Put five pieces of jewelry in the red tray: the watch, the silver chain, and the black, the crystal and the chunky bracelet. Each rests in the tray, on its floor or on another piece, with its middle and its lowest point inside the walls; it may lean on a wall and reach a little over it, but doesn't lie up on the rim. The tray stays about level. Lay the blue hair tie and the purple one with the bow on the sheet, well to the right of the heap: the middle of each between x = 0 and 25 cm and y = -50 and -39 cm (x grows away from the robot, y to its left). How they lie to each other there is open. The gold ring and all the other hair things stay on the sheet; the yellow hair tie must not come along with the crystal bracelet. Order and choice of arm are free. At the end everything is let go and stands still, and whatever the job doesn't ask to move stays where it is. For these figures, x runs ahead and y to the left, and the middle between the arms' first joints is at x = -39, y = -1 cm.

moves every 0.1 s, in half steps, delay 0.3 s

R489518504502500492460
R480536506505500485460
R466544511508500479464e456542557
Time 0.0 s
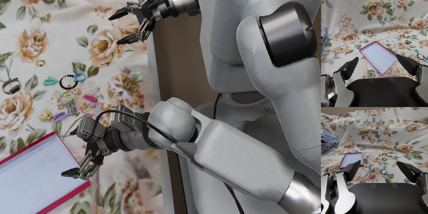C555 R463724471408527472472501596101e614670509 L441725372418557507507497600101e581691321

R460550510507500475483e443552564
R469534501506498483495
R468534503505500485500
R465552508507500477500
R468538507506500483500e447550524
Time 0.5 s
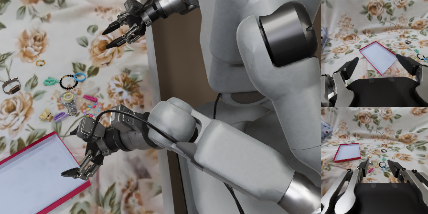C555 R457735474414545475472501596056e606678517 L441725372418557507507497600101e581691321

R465536508506500483500e439550527
R466556506507498475500
R466540506506500483500
R466540506506500483500
R465556508507500475500e363498623
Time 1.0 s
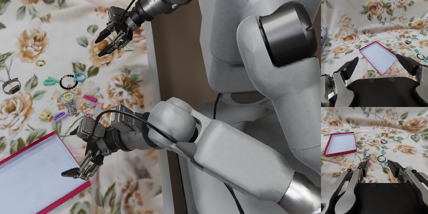C555 R450748476425562478472501596056e593690523 L441725372418557507507497600101e581691321

R467540509507500481500e363474641
R472550513510496478500e348462625
R468558507509496476500
R466546511510498483500
R472538507508498484500e395476535
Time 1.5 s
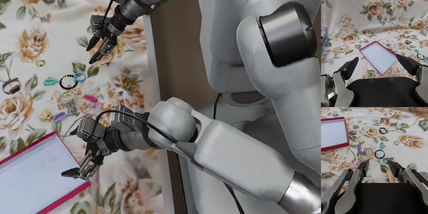C555 R443759478438576481474502596056e568694540 L441725372418557507507497600101e581691321

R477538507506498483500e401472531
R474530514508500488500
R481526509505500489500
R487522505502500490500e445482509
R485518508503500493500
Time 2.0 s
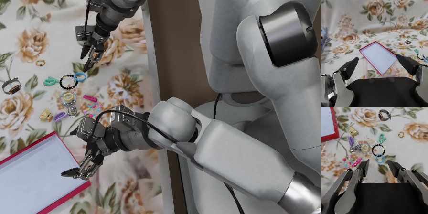C555 R436770480452587486473501596056e539688553 L441725372418557507507497600101e581691321

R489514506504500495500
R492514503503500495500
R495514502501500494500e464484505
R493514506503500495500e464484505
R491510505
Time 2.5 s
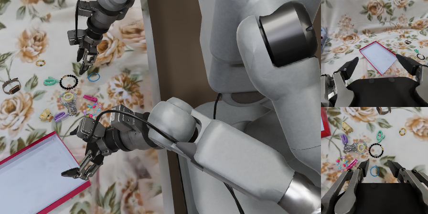C555 R433774481458590488473500596056e529686553 L441725372418557507507497600101e581691321

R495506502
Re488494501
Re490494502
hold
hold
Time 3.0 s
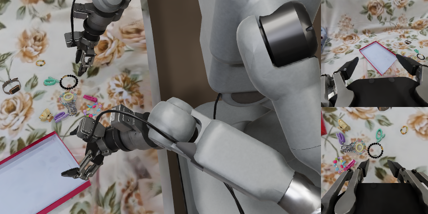C555 R432777481461591489473500596056e523684554 L441725372418557507507497600101e581691321

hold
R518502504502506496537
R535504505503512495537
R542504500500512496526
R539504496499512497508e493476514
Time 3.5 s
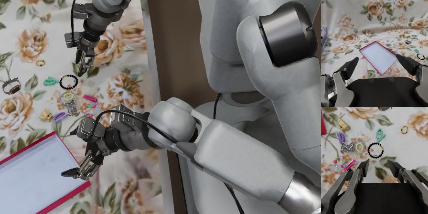C555 R432777482461592490474500597061e522683555 L441725372418557507507497600101e581691321

R533502500499510497500e483468517
R528500502502506496500
R520500500
R512500497
R513502500501504498500e488484507
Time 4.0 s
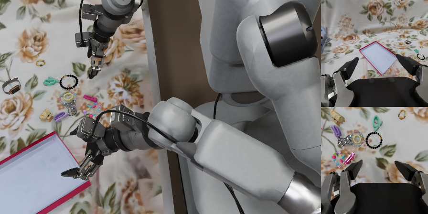C555 R441778483464593494485500599092e523680557 L441725372418557507507497600101e581691321

R516502499e486482507
R514500498500504500500
R516500499
R516502499499504497500
R511502501
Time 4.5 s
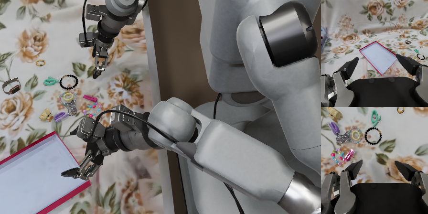C555 R444778484465593496488500599092e521678558 L441725372418557507507497600101e581691321

Re495494502
Re493494501
hold
R500498496
R502498496
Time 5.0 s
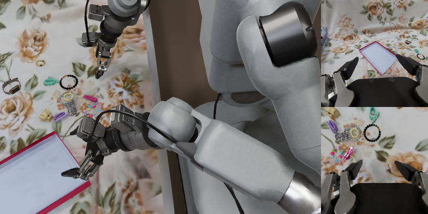C555 R447779484465594497491500600092e522677558 L441725372418557507507497600101e581691321

R502498496
hold
R500508509
R500514518
R501518527
R502514519
R501514512
R501516507
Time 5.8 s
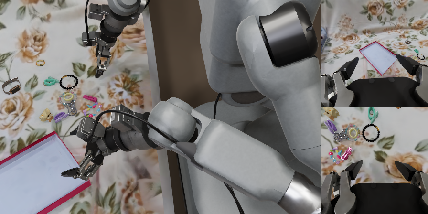C555 R446780486465594496491501600092e521675559 L441725372418557507507497600101e581691321

R503516508e493494501
R504516506e490492502
R498514508
R497510505
R499504502
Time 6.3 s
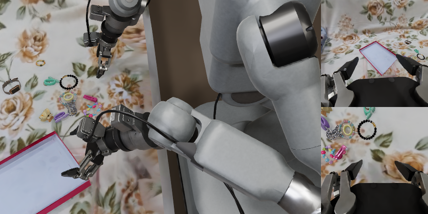C555 R447783488465594496491500600092e521675559 L441725372418557507507497600101e581691321

hold
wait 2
R499504497
R498508499499498502500
R500510500
R503510504
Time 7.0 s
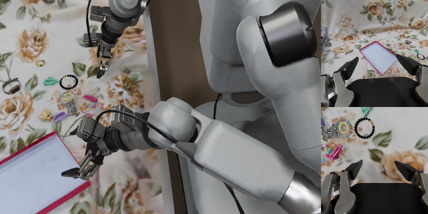C555 R446785489465594497491500600092e521674559 L441725372418557507507497600101e581691321

R502510501
R502510501
R504510502
R502510501
R502510501
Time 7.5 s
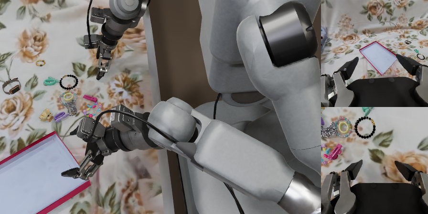C555 R446786489464593496490500600092e521675559 L441725372418557507507497600101e581691321

R502510501
R502510501
R502510501e490498498
R502508501e489496499
R501510503
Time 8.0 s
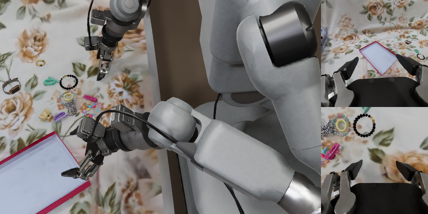C555 R446788489464593496490500600092e521676559 L441725372418557507507497600101e581691321

R500500500
R500500500
hold
hold
R505498504500500500494
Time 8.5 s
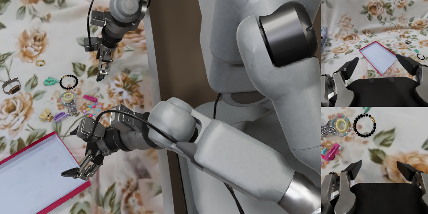C555 R446789488464593496490501600093e519675558 L441725372418557507507497600101e581691321

R507494508500500500494
R508494506500500500488
R506494501500500500488
R504494500500500500488
R504494502500500500488
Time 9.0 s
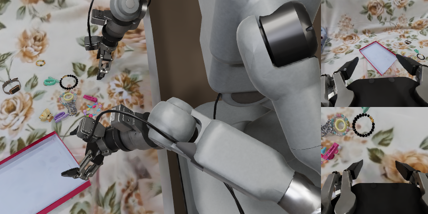C555 R446788490464593496490500600087e520674559 L441725372418557507507497600101e581691321

R502496501500500500488
R502496501500500500488
R502496501500502500488
R502496501500502500488
R500496500500500500488
